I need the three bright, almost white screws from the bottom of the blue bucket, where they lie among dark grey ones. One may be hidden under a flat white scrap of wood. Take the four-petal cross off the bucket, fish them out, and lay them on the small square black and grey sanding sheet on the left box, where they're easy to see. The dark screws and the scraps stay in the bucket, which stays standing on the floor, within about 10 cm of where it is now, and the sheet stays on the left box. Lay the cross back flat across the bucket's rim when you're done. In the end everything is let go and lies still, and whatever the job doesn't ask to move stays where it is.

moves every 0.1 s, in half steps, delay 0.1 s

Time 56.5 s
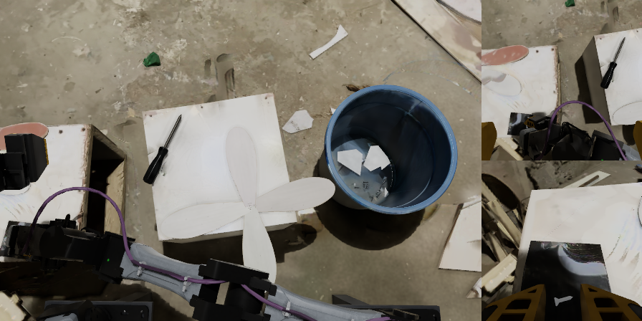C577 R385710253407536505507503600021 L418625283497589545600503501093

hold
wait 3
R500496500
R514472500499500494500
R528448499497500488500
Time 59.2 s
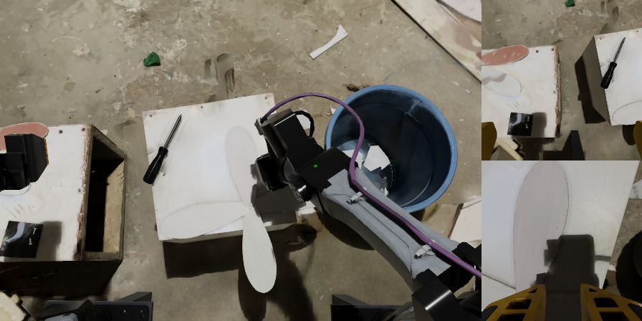C577 R516692293475594525593516533021 L418625283497589545600503501093

R696512528465580488500
R691504533467580490500
R684504540469580492500
R683516538466578494500
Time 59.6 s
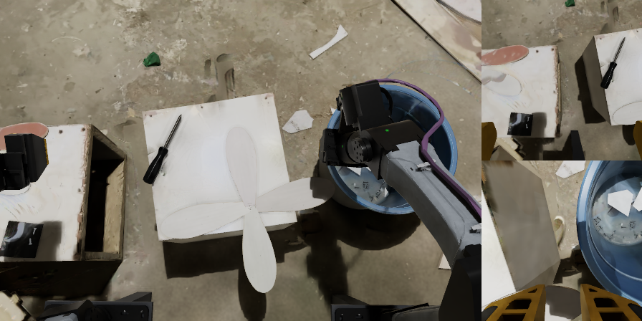C577 R548691302489597522598513489021 L418625283497589545600503501093

R672558527462572495500
R663590518462568499500
R618640504464554500500
R579674495468540500500
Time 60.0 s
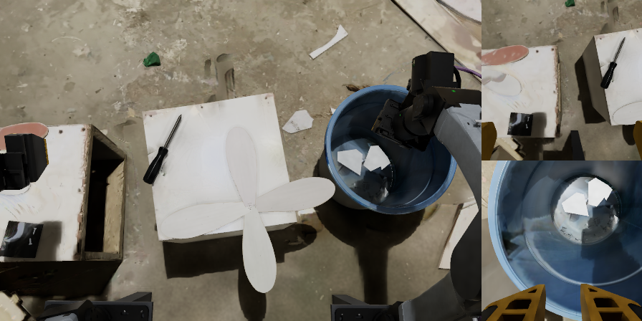C577 R577697312498599514587509452021 L418625283497589545600503501093

R531696492476524499500
R504704498486512498500
R494704503496508498500
R488710501500506496500
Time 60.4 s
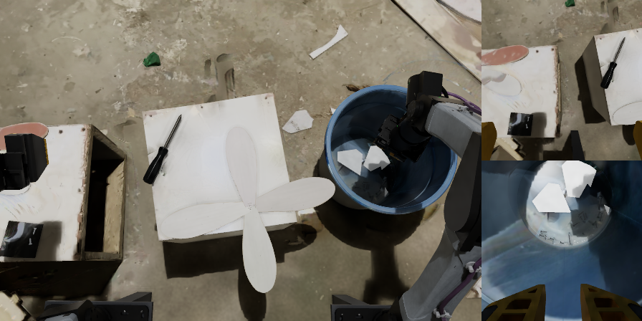C577 R583726310499600501581502441021 L418625283497589545600503501093

R483710494502506496500
R479706489502504496500
R480682496504504497500
R483660506508504497500
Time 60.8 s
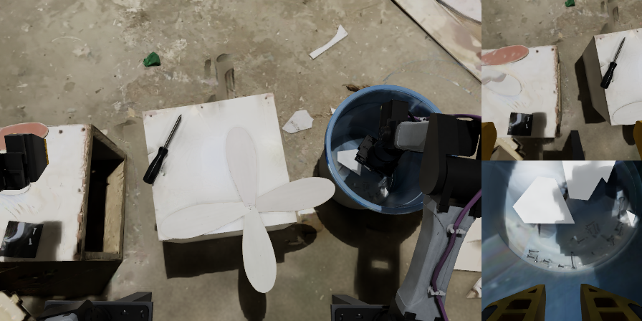C577 R581758307500600500581500441021 L418625283497589545600503501093

R485630510508506497500
R484614502506506499500
R485590492
R486574482
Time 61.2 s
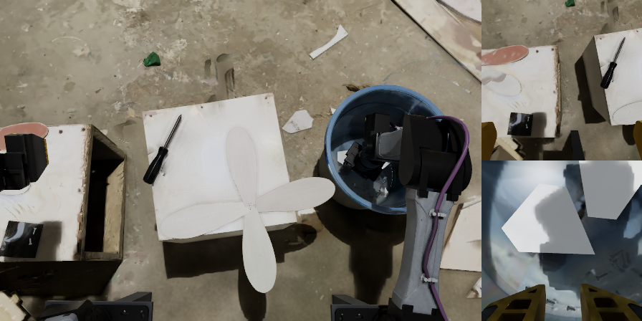C577 R579776310501600506580503441021 L418625283497589545600503501093

R489552476494504499500
R491538477494504499500
R493532473492504499500
R493532471490504499500
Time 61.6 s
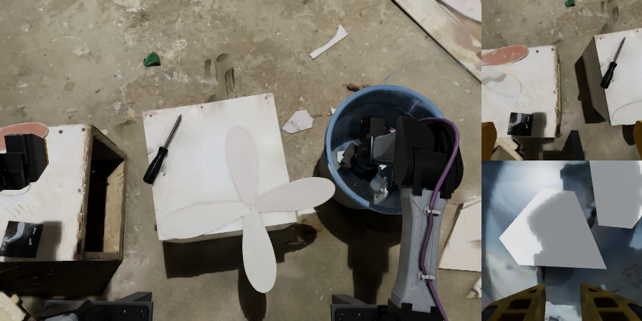C577 R578780311501600508580504440021 L418625283497589545600503501093

R494532469490504501500
R492532469490502501500
R492528467490502501500
R495518473492502501500
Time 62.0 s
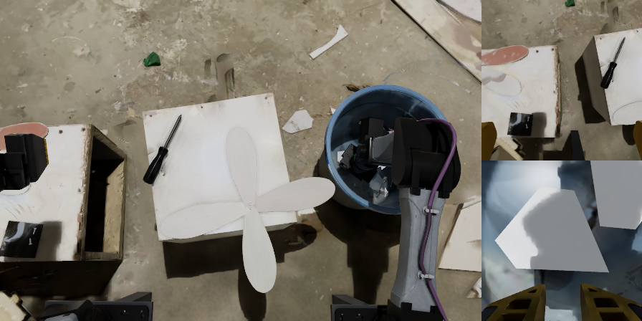C577 R578782310501600507580504440021 L418625283497589545600503501093

R497506488
R500500496
hold
R500500496
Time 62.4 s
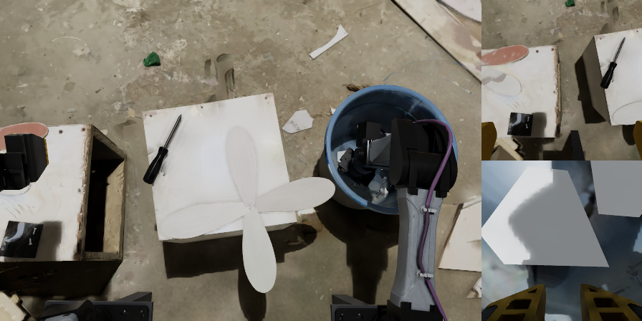C577 R577784308501600506579503439021 L418625283497589545600503501093

R501500494
R500500496
hold
hold
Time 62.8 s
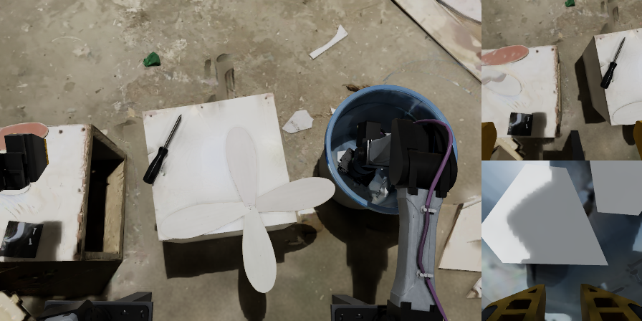C577 R577784308501600505579502439021 L418625283497589545600503501093

hold
hold
hold
R500514500498498500513
R498528496498498500513
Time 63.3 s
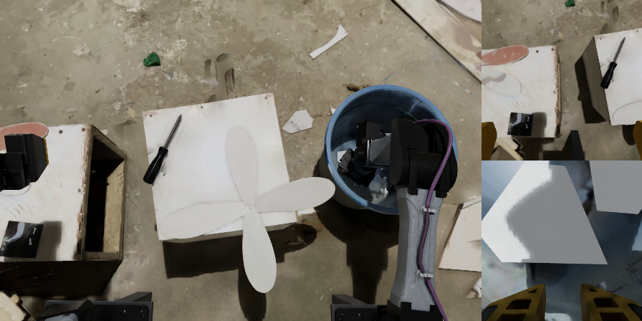C577 R577784308501600505579502439024 L418625283497589545600503501093

R502532502500500500507
R506530501
R515518512502502498500
R519506524506504499500
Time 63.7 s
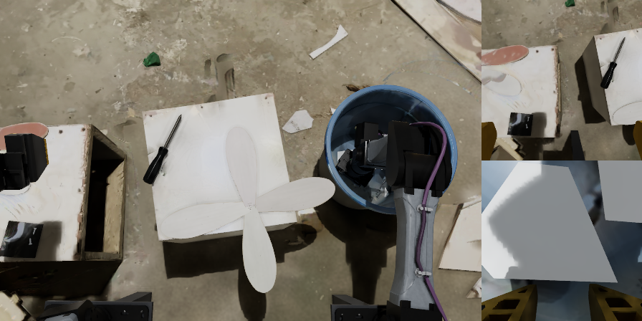C577 R577788309501600504579502439033 L418625283497589545600503501093

R523500527508504499500
R527502527508506499500
R529504526508506499500
R529506524508506499500
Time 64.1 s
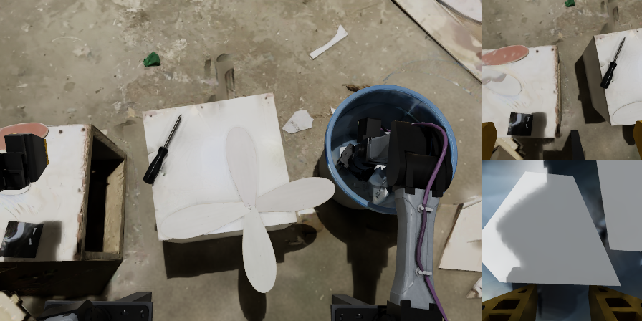C577 R580788313501600508578504438033 L418625283497589545600503501093

R520492515506504499500
R513478508
R508470503
R508462503
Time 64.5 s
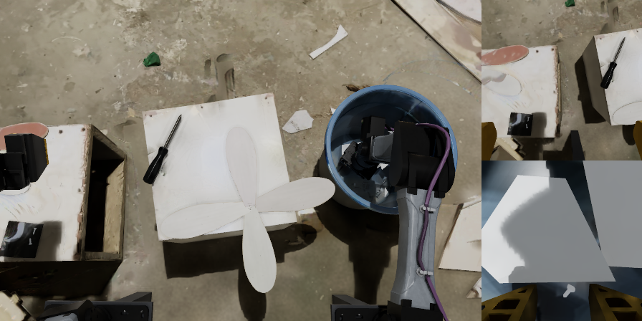C577 R581788314502600509577505436033 L418625283497589545600503501093

R509460511
R509462523508502499500
R512462536510502497500
R512462538510502497500
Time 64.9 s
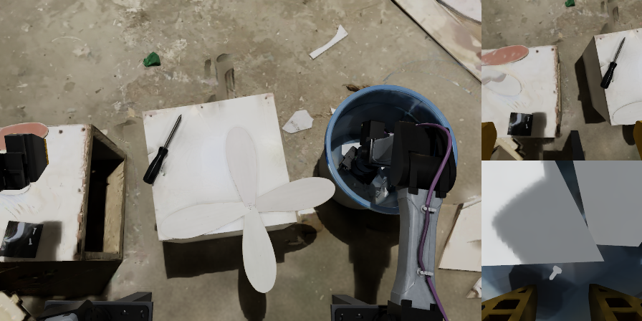C577 R581788311501600506577503436033 L418625283497589545600503501093

R512462536510502497500
R512462538510502499500
R510466533510500499500
R507478523506500499500
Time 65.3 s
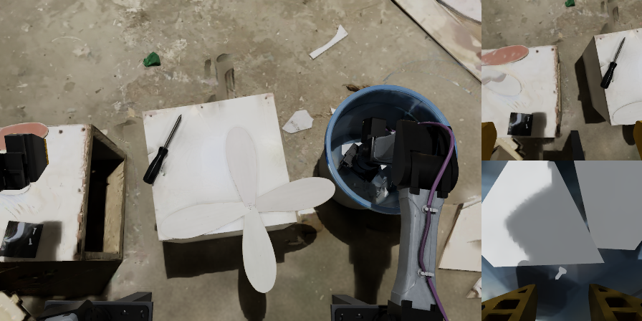C577 R582785314502600509577504436033 L418625283497589545600503501093

R503494504
R501506494
R499508492
R499506494
R499506494
R501506494
R500506496
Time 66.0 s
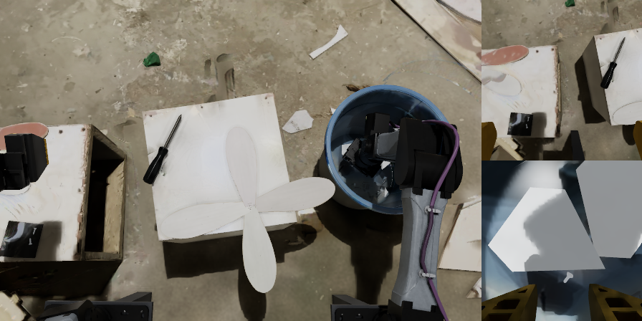C577 R582783316502599511577505436033 L418625283497589545600503501093

R500506496
R498506496
R498506496
R498506496
R498506496
R498506496
R498506496
R498506496
R498506496
R498504496
R499504492500486500495
R499504490500472500495
R498506484500448498490
R496504479500428498492
R496502481502420498495
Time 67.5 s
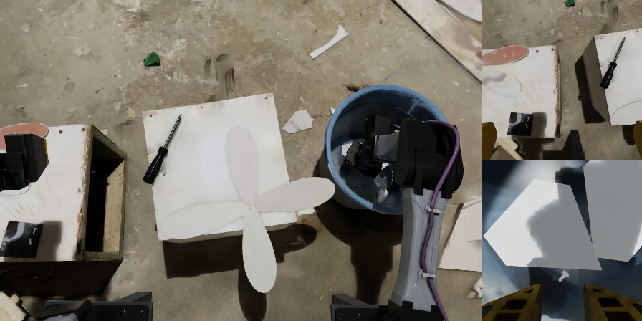C577 R583783314502599511585504448024 L418625283497589545600503501093

R494498485504416500500
R495494495506424501500
R492490503508432501500
R491488511508446503500
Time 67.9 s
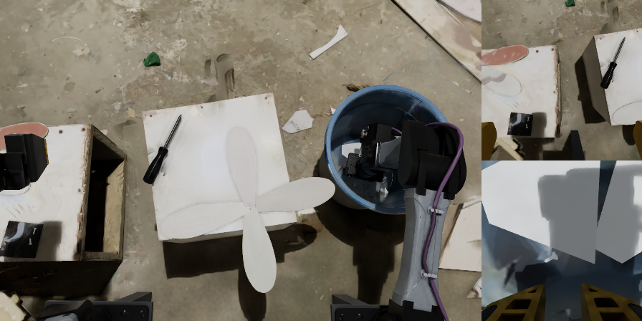C577 R584785308501600509598500482021 L418625283497589545600503501093

R490486515508458503500
R492484519507474505500
R492484517507484507500
R492484515507492507500
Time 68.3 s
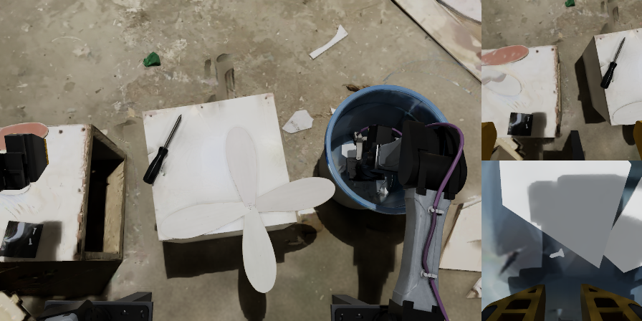C577 R584785307501600510600499500021 L418625283497589545600503501093

R492484515507494507500
R492484515505496507500
R494484517505498507500
R498484520505500505500
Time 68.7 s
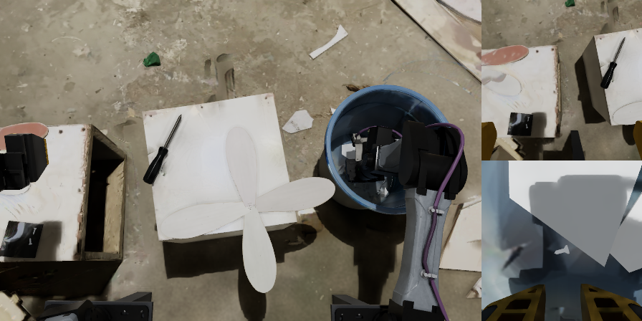C577 R583786307498599510600501503021 L418625283497589545600503501093

R500484520
R502484518
R502488514
R501494506
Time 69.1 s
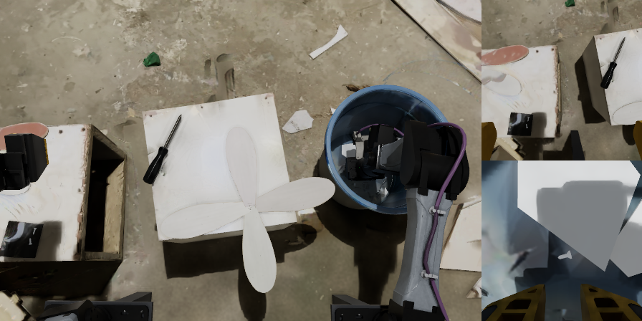C577 R583784309497599512600503504021 L418625283497589545600503501093

hold
R500502496
R500502496
R500502496
R500502496
R500502496
R500502496
R500502496
R500502496
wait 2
R500508500
R502516500
R502522500
R502526500
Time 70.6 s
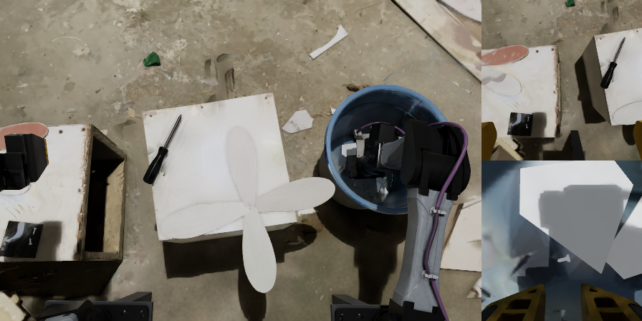C577 R583783310497599513600503504021 L418625283497589545600503501093

R500532498
R499538488
R496542481
R496542479
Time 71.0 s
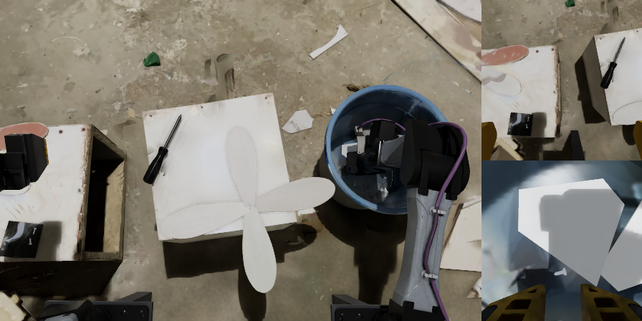C577 R584784312497599515600502504021 L418625283497589545600503501093

R496538485
R497534492498498500500
R497532494
R495532493
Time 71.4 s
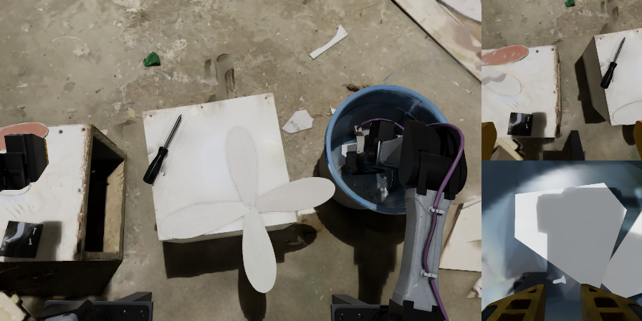C577 R584785313497599516600502504021 L418625283497589545600503501093

R493532493498498500500
R493530491
R492532485
R492534485
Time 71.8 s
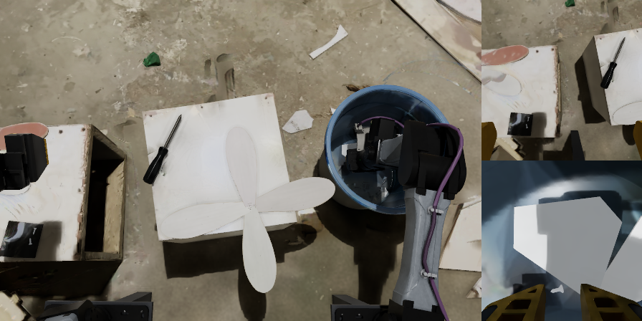C577 R584785316497598518600502504021 L418625283497589545600503501093

R492534483
R490532479
R491532477
R491532477
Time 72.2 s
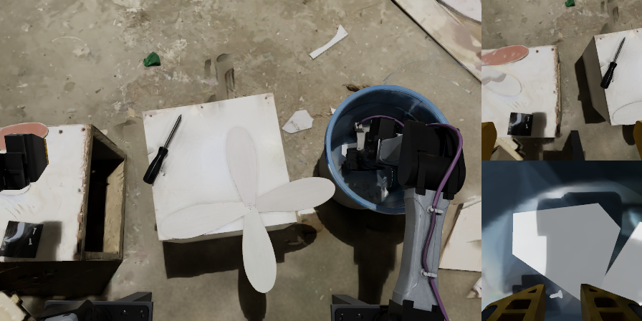C577 R584786316498598518600502504021 L418625283497589545600503501093

R492526479
R495516487
R497510492
R497510492
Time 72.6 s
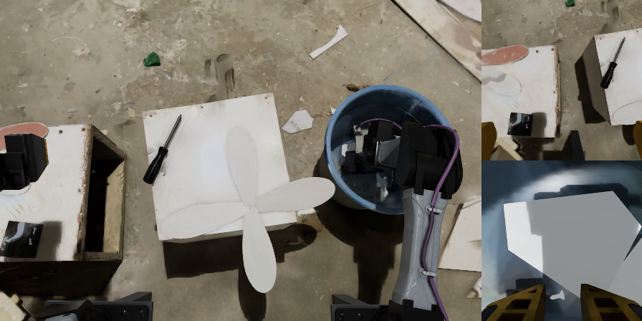C577 R584788315497599517600502504021 L418625283497589545600503501093

R497510492
R497510492
R498500498500500500500
R500490504502500498500
R500488502
R500486500
R498486486498500500500
R495486473494500501500
R496488463492500501500
